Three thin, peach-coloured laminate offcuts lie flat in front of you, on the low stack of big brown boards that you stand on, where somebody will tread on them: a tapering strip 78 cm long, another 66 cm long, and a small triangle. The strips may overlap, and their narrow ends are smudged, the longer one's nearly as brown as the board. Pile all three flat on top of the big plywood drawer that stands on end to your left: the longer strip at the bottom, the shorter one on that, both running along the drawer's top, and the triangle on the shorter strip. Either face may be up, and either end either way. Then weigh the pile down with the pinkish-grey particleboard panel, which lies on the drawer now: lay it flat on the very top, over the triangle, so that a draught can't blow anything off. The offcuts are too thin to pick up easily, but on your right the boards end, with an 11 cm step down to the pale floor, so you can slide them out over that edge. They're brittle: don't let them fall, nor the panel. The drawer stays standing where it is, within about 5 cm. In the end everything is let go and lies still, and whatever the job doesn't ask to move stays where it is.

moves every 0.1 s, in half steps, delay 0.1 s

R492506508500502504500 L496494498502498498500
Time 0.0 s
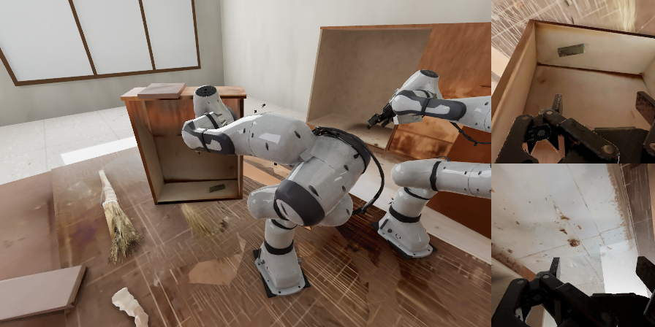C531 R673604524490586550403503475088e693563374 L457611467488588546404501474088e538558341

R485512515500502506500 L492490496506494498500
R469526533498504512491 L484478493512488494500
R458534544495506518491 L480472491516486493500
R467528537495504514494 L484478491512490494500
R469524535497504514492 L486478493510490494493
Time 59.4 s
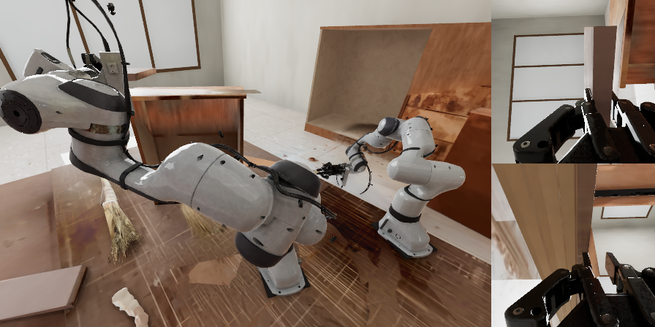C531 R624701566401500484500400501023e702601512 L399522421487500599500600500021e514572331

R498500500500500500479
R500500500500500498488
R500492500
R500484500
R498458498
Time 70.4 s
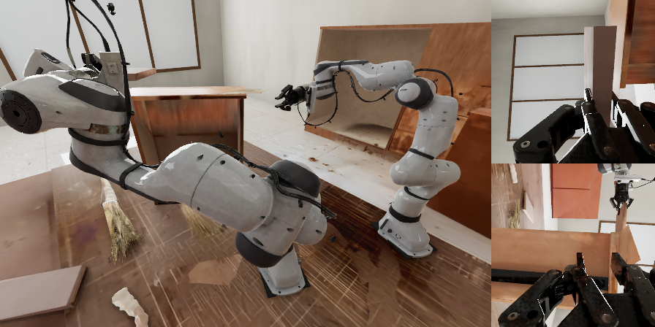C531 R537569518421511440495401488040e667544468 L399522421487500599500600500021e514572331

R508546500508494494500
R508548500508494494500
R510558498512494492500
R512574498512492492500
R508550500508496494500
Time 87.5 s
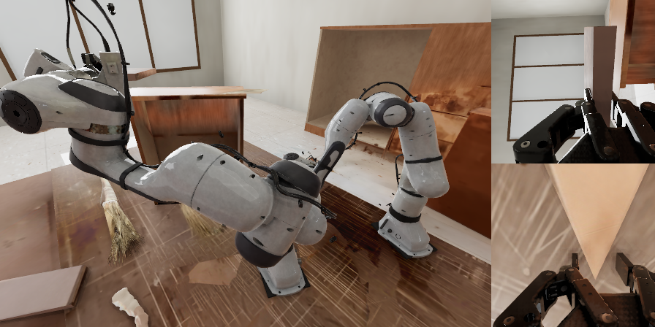C531 R547702466496600502469500405048e631555451 L399522421487500599500600500021e514572331

R498504500
R498504502
R498506500
R498506500
R498504500
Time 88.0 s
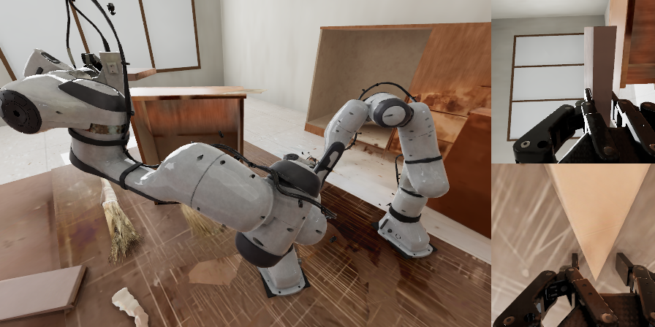C531 R547702466496600502469500405048e630555451 L399522421487500599500600500021e514572331

R498504500
R498504502
R500504500
R500504500
R500504500
R500504500
R500504500
R500504500
R500504500
R500504500
R500504500
R500504500
R500504500
R500504500
R500504500
R500502500
R500498500
R500498500500500502480
R500498500500500502480
R504498498500500500465
R504500496498500498474
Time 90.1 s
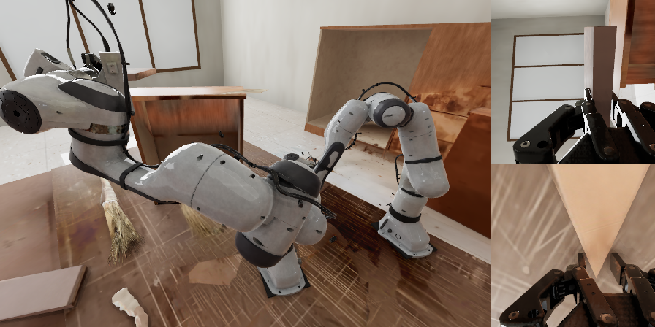C531 R546702466495600502469501405031e630555451 L399522421487500599500600500021e514572331

R504502496498500498483
R504502496498500500484
R504500498500500500484
R504496498
R504492498
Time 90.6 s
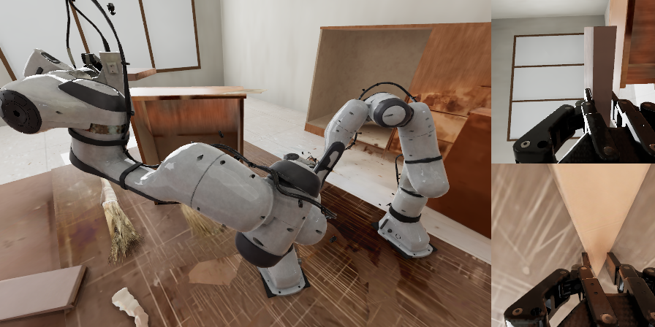C531 R547702466495600502469500405026e631555451 L399522421487500599500600500021e514572331

R502486498
R500488500
R500490500
R500494500500500500492
R500494500
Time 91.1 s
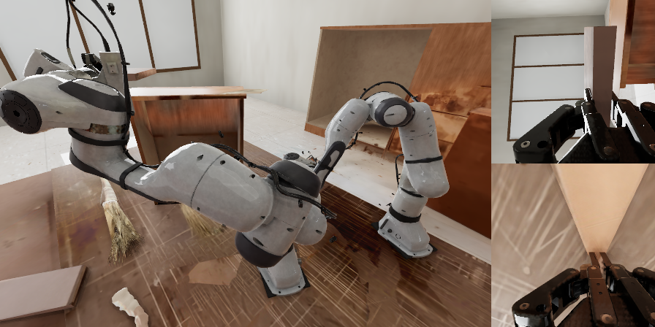C531 R547701466495600502469501405009e631555451 L399522421487500599500600500021e514572331

R498494500
R500500500
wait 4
R498496500
R500494500
R502490500500500500522
R504488500500498500522
R508488498500498500535
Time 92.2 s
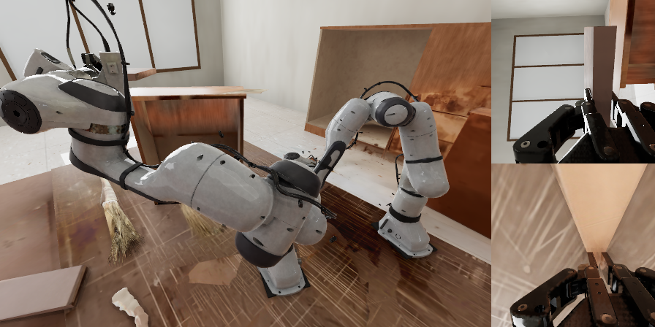C531 R547700466495600502469501405017e632554451 L399522421487500599500600500021e514572331

R508492498498498500526
R506496498498500498517
R502498500500500500509
hold
hold
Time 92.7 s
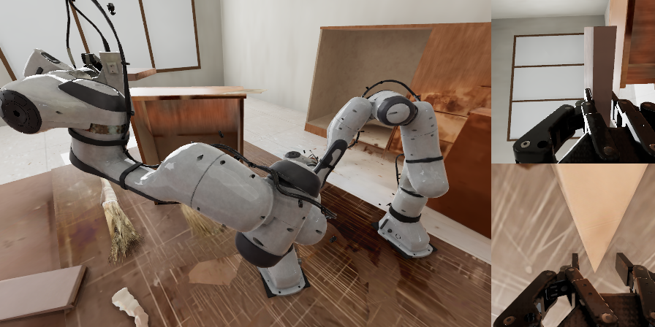C531 R548699465495600502470500405048e633553451 L399522421487500599500600500021e514572331

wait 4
Re500500500
R502502500e498502502
R502504500e498502502
Re498502502
hold
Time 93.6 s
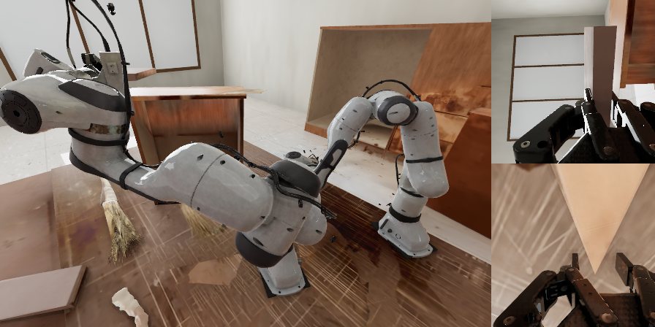C531 R549699465495600502470501405048e633553451 L399522421487500599500600500021e514572331

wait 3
R498504500
R498508500
R498510500
R500510500
R500508500
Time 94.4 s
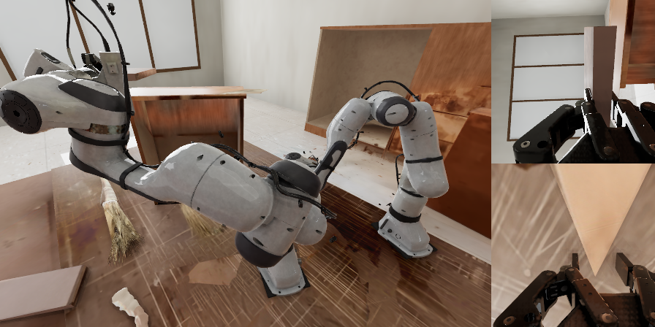C531 R548701465495600502470500405048e632554451 L399522421487500599500600500021e514572331

R500506502
R498506502
R498504502
R498504502
R500504500
